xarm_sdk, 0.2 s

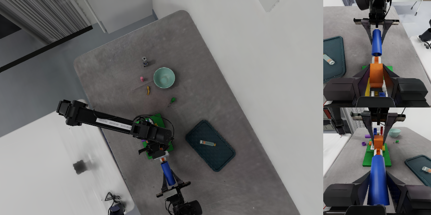R 329 -246 96, 10 86 -50, 99 -12 0, 38. L 343 -138 128, -8 -69 -72, -99 11 1, 30. Camera 413 -17 936, 5 10 -99, 88 -47 0
right.set_servo_cartesian([329.4, -246.1, 95.8, -179.7, -60.2, 83.1])
right.set_gripper_position(372)
left.set_servo_cartesian([342.6, -138.0, 127.8, 179.2, -43.7, -95.8])
left.set_gripper_position(293)

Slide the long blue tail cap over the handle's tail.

right.set_servo_cartesian([329.8, -246.2, 95.8, -179.9, -60.2, 83.3])
right.set_gripper_position(0)
left.set_servo_cartesian([342.2, -134.6, 117.9, 178.6, -41.8, -94.9])
left.set_gripper_position(0)
